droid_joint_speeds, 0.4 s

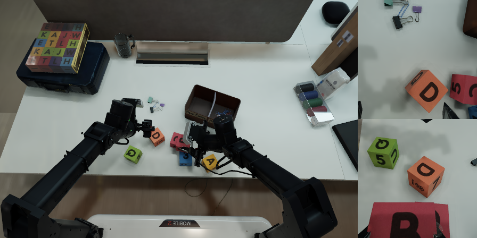R joints 27 98 56 1 -42 -33, 326 -6 112, 16 85 -50, 98 -20 -2, 44. L joints -21 89 68 -34 2 -14, 379 156 138, 49 -23 -84, -15 -97 18, 69. Camera 55 -1 895, 42 2 -91, 3 -100 0

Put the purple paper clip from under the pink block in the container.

[0.21, 0.45, 0.57, -0.09, 0.07, 0.06, 0.55, 0.31, -0.20, -0.14, -0.20, -0.02, 0.13, 0.21]
